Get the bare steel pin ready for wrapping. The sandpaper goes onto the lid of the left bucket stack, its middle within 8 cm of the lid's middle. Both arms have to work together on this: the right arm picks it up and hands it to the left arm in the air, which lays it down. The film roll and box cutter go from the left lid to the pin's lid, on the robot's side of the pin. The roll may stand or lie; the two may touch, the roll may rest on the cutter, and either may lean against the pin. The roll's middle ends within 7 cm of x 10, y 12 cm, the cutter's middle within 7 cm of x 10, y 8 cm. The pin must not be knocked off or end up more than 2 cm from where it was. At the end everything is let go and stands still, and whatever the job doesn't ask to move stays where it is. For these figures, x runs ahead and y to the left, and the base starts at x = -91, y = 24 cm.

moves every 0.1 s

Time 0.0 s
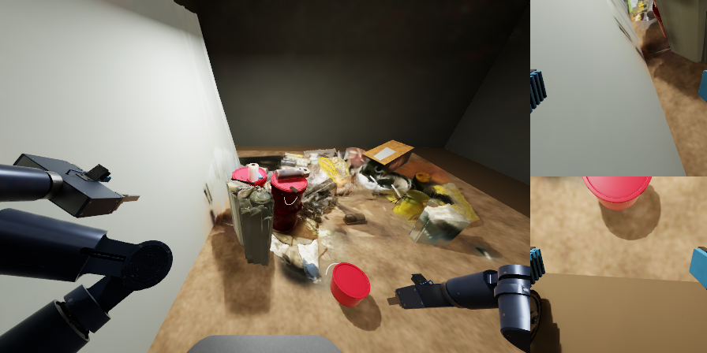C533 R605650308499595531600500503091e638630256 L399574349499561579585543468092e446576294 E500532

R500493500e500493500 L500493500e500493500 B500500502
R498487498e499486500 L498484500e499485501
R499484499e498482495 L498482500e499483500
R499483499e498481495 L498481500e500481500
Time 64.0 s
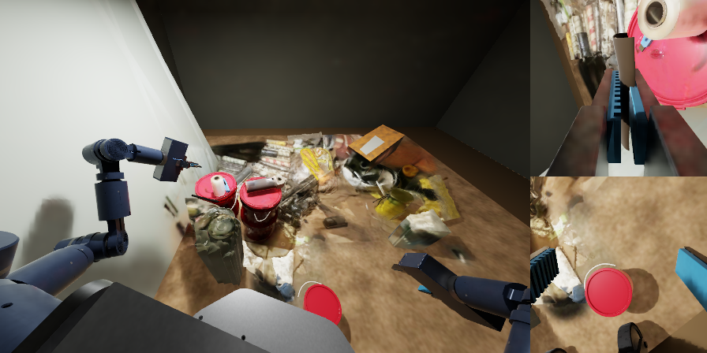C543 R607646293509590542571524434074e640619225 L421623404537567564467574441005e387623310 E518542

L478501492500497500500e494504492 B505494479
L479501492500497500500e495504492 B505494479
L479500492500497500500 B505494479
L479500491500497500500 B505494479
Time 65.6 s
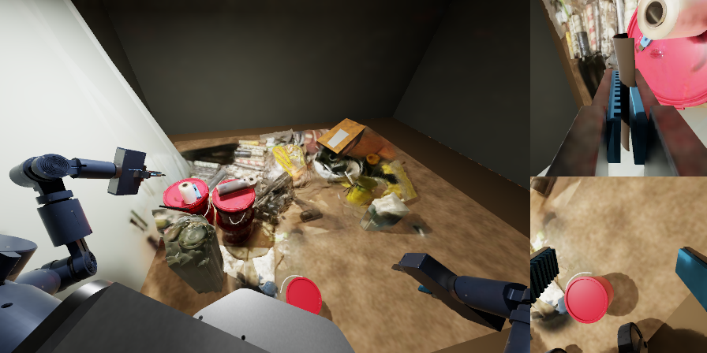C543 R607646293509590542571524434074e640619225 L387623389527568569477574436005e372626295 E518542

B502498494
hold
hold
hold
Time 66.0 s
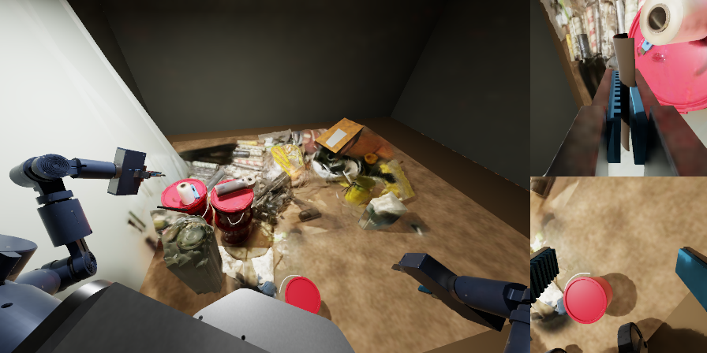C543 R607646293509590542571524434074e640619225 L387623389527568569477574436005e372626296 E518542

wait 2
L493507505496496497500
L486514510493491494500
L479521516489487491500
L474528520486484489500
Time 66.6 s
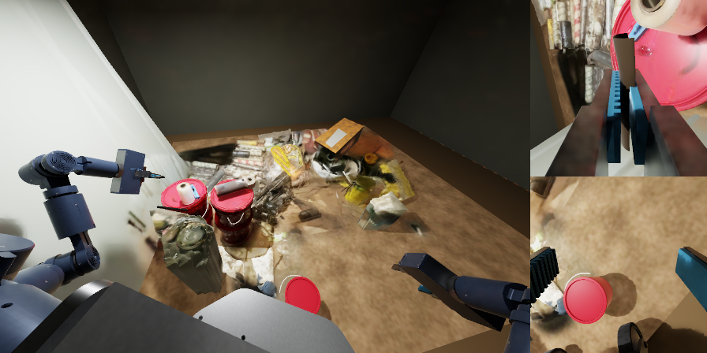C543 R607646293509590542571524434074e640619225 L380632394525574562495565424005e373625299 E518542

L479533520489487491500
L486538519492490493500
L493539515495494496500
L500539512498498499500e515507499
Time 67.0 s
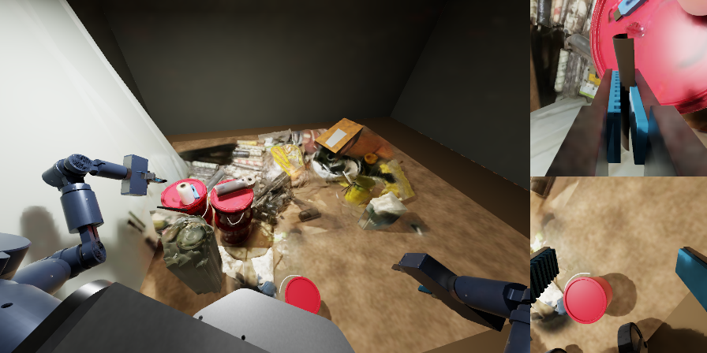C543 R607646293509590542571524434074e640619225 L375646401524578558511557418005e375624303 E518542

L503540510e516509497
L505541510
L504535509
L504528509
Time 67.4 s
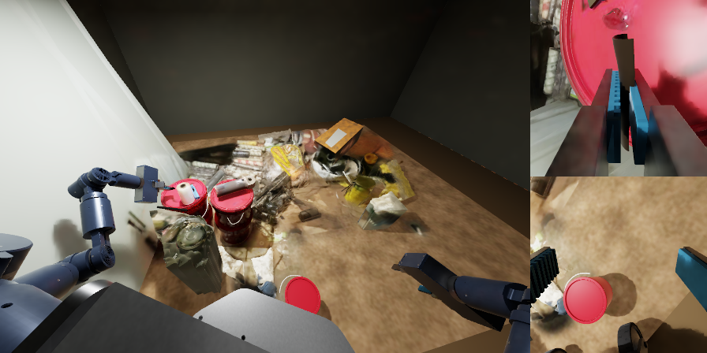C543 R607646293509590542571524434074e640619225 L377664406523579557511556418005e381627301 E518542

L504521509
L504518509
L503512507
L502507505
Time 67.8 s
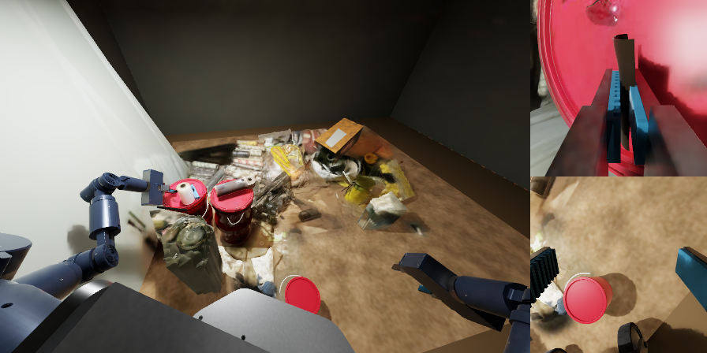C543 R607646293509590542571524434074e640619225 L378672409523579557511556418005e383627301 E518542

L501503503
hold
L500500500500500500514
L500500500500500500510
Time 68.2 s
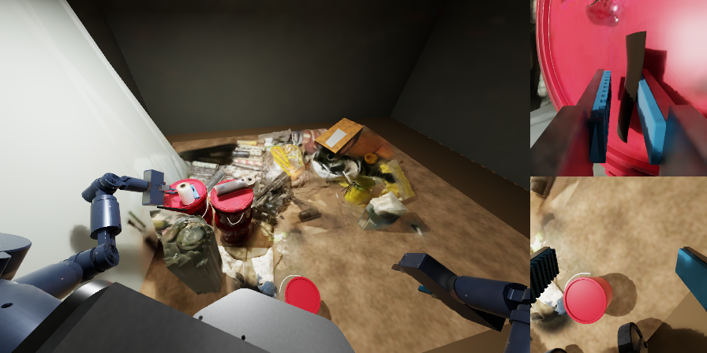C543 R607646293509590542571524434074e640619225 L378672409523579557511556418015e383627302 E518542

hold
hold
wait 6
L498501494
L495501488
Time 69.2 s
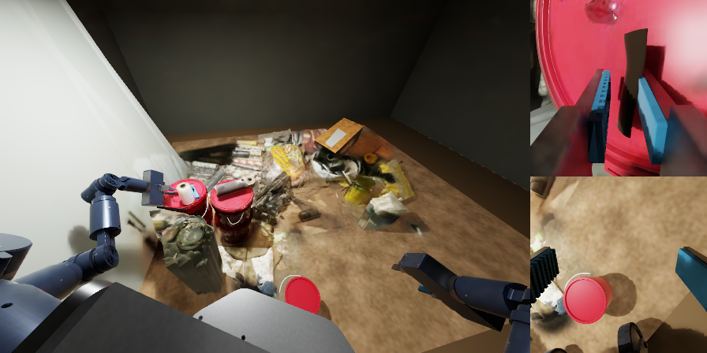C543 R607646293509590542571524434074e640619225 L378672409523579557511556418015e383628301 E518542

L494500485
L494499485
L495485486
L495471486
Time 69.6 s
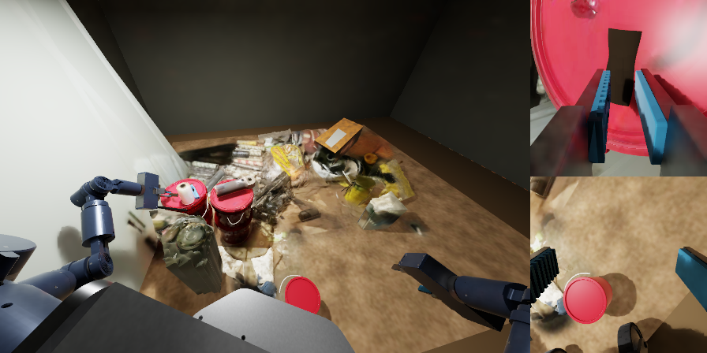C543 R607646293509590542571524434074e640619225 L375668402523579557511556418015e380629296 E518542

L493456482
L492446478500499499500
L500455480499492493540
L508466482499486487540e514503503
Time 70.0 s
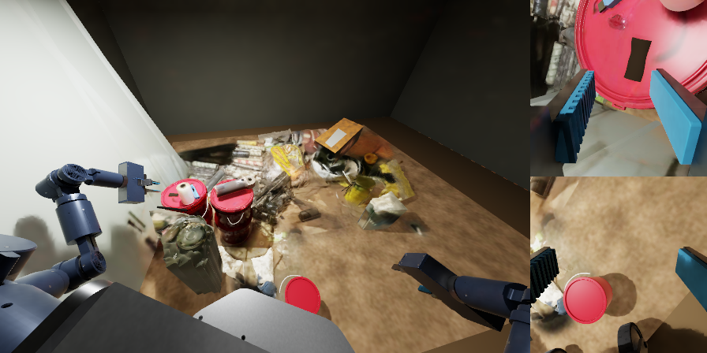C543 R607646293509590542571524434074e640619225 L373650395523578558519555419033e376628297 E518542

L514482488500483484540e526509500
L518495493500481482538
L519499493499481482522
L519500493499480483500
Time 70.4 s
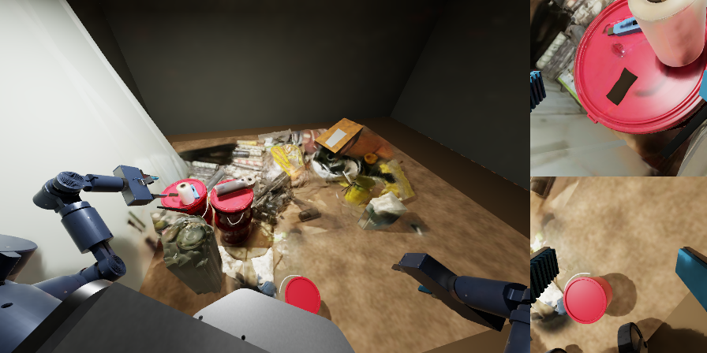C543 R607646293509590542571524434074e640619225 L382645390526571565558542431092e390633295 E518542

L519499494499480483500
L519499494499481482500
L519499494500481482500
L518499494500481483500
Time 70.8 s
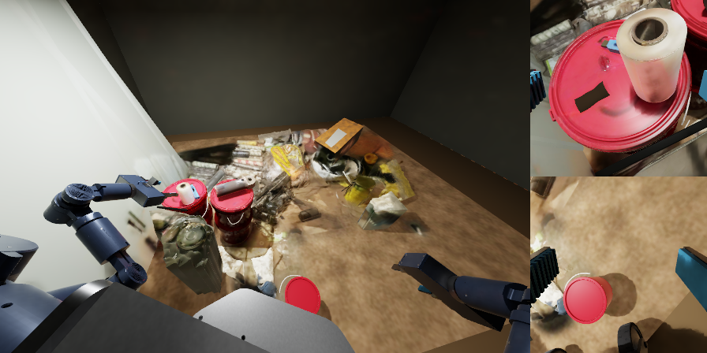C543 R607646293509590542571524434074e640619225 L390644387524566572585521452092e406636290 E518542

L518500494499482484500
L518499494499482484500e545496493
L514499495500486487500e537495495
L510500497500491491500
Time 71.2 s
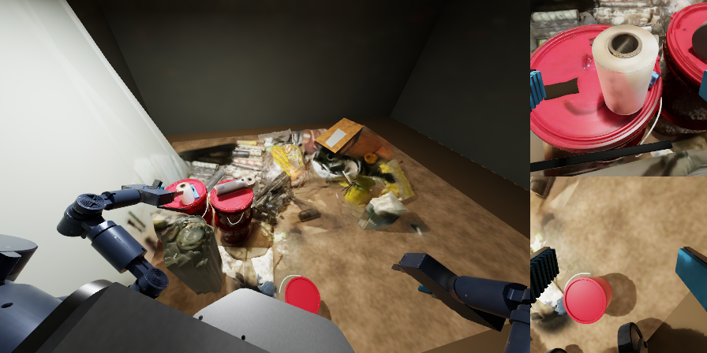C543 R607646293509590542571524434074e640619225 L396644385520562576597501474092e421635287 E518542

L505500499500496496500
hold
hold
hold
L501509508
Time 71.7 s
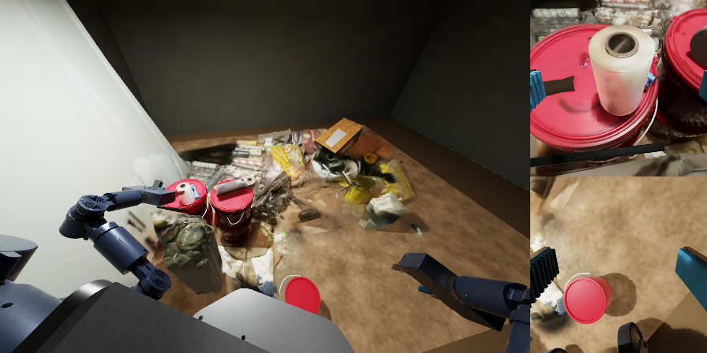C543 R607646293509590542571524434074e640619225 L397645385519562576597499476092e424635286 E518542

L502519516
L504520520
L505519522
L505517521
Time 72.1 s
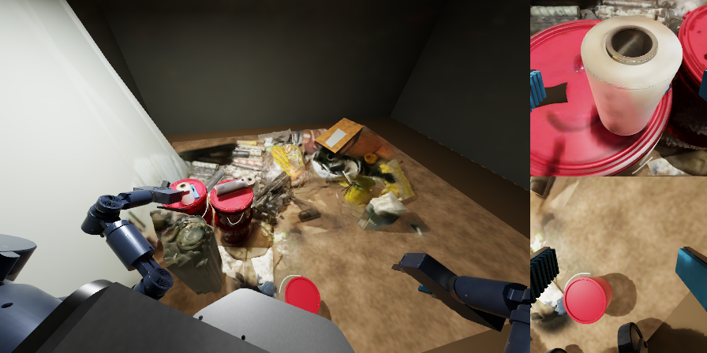C543 R607646293509590542571524434074e640619225 L398654394519562576597499477092e425634287 E518542

L504514520
L503511515
L503508511
L502504506
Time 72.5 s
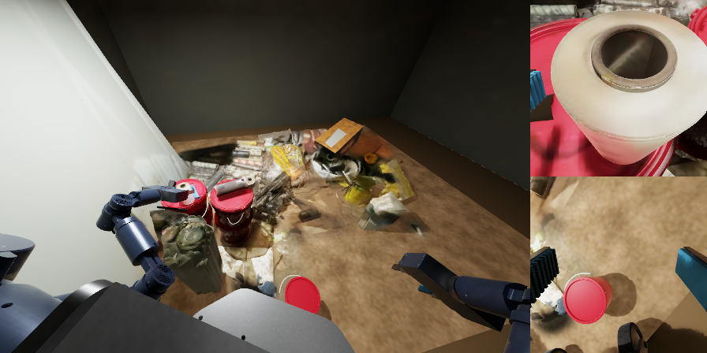C543 R607646293509590542571524434074e640619225 L400659400519562576597499477092e426633289 E518542

hold
L500499500500500500491
L500499500500500500491
L500500500500500500483
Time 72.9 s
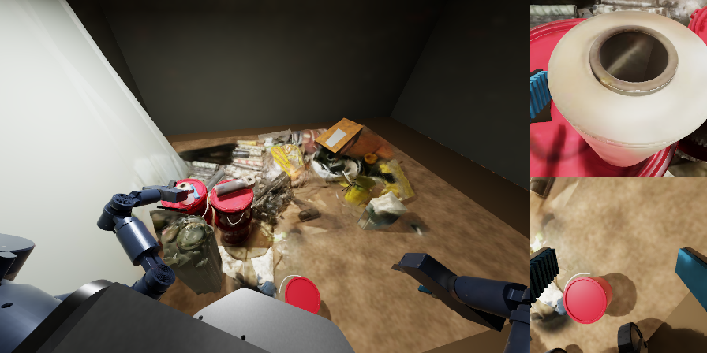C543 R607646293509590542571524434074e640619225 L400659400519562576597499477079e426633289 E518542

L500499500500500500483
L500499500500500500483
L500500500500500500483
L500500500500500500483
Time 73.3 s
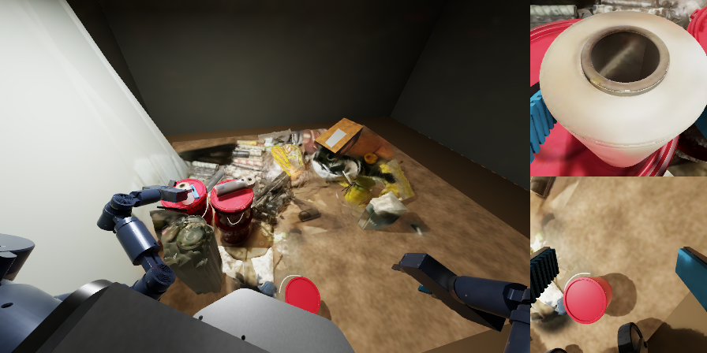C543 R607646293509590542571524434074e640619225 L400659400519562576597499477061e426633289 E518542

L500499500500500500491
L500499500500500500491
L500500500500500500491
hold
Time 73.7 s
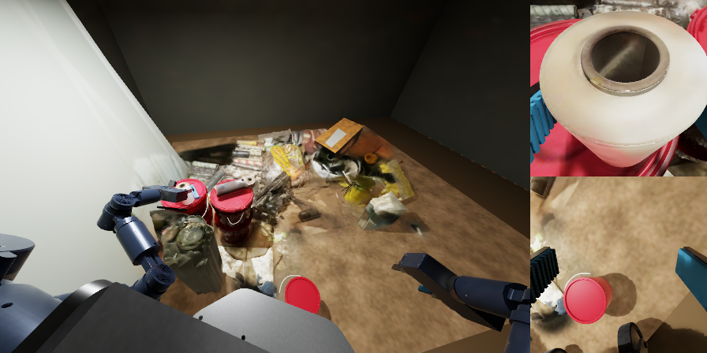C543 R607646293509590542571524434074e640619225 L400659400519562576597499477061e426633289 E518542

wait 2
L500485500
L500471500
L514467496
L527467492
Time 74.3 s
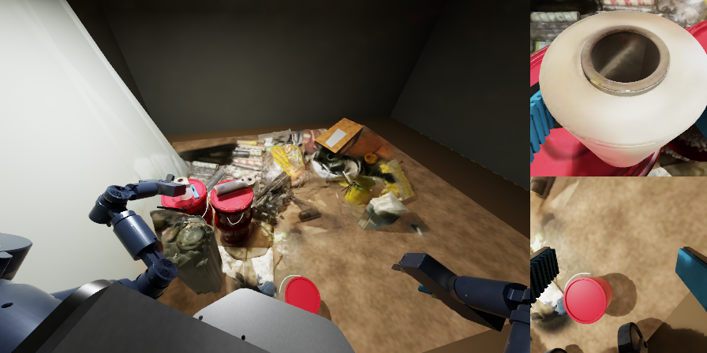C543 R607646293509590542571524434074e640619225 L401649399518562576597500477061e427631292 E518542

L542472488501500501490
L551477485501500502490
L557487487501501502490
L558494490501501502490e540488469
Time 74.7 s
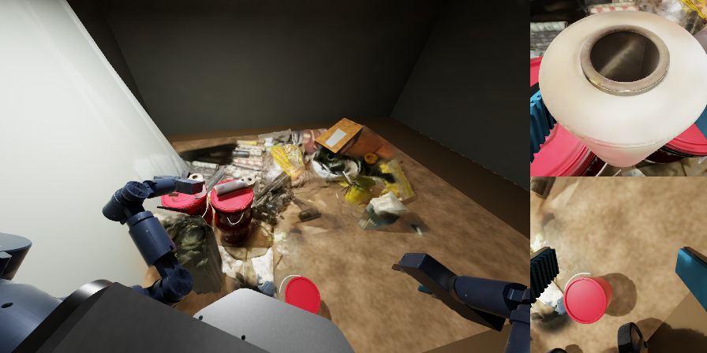C543 R607646293509590542571524434074e640619225 L426639393517561577597503476060e442628282 E518542

L558504494500500502490e533489467
L558512499501500502490
L544520501
L531524502
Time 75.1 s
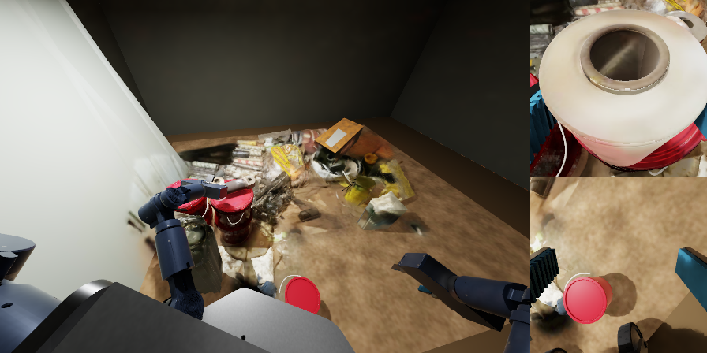C543 R607646293509590542571524434074e640619225 L447645392516561578597505476060e452625270 E518542

L516528503e484514488
L504531503e474520492
L498524502
L499515501
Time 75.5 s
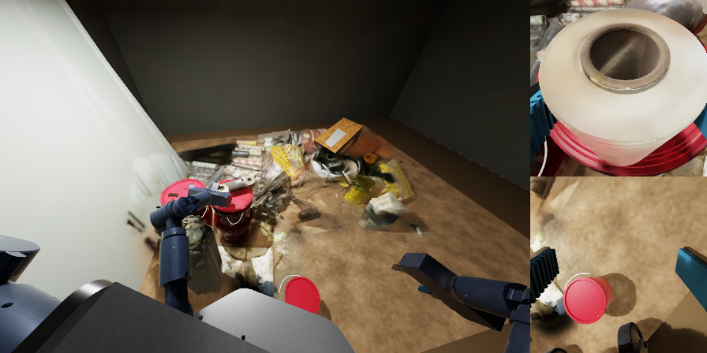C543 R607646293509590542571524434074e640619225 L450657393516561578597505476060e446630267 E518542

L500510500
L500508500e489507497
L500504500e490506499
hold
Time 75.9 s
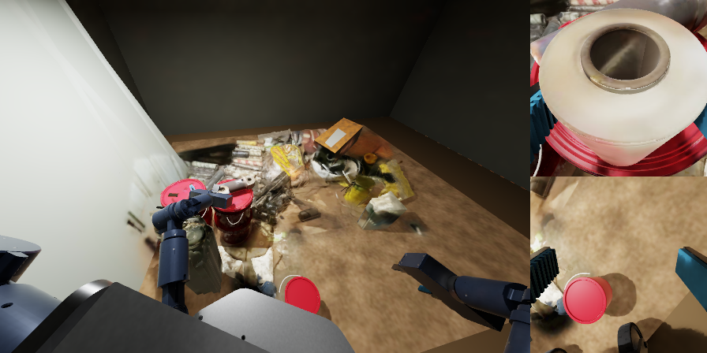C543 R607646293509590542571524434074e640619225 L450659393516561578597505477060e443631266 E518542

L500500500500500501524
L500500500500500501524
L500500500500500500510
hold
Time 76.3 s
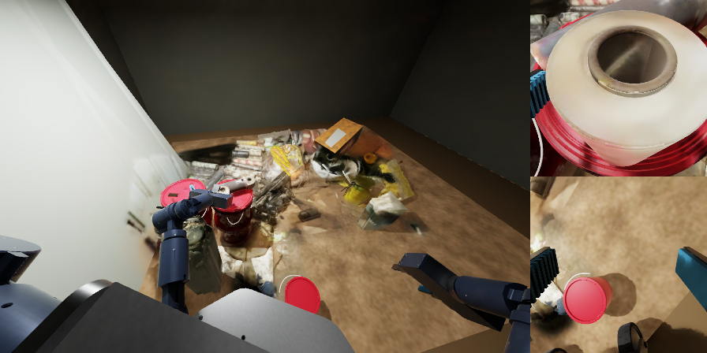C543 R607646293509590542571524434074e640619225 L450659393515561578597505477084e443631266 E518542

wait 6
L498488489
L496476477
L493472474499504504500
L490470475498508508500
